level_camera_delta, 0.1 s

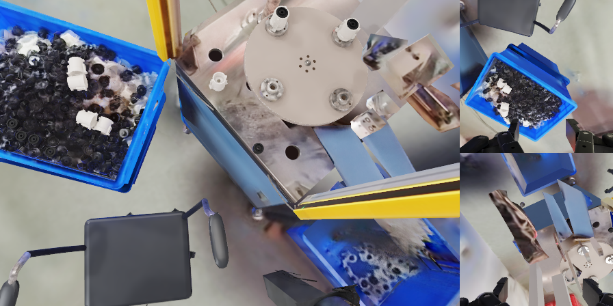R 648 284 81, -15 88 46, -97 -3 -26, 88. L -416 433 -55, -6 88 47, -94 10 -32, 60. Camera 821, 11 97 21, 99 -11 0

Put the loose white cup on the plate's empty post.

L568549559492472477498
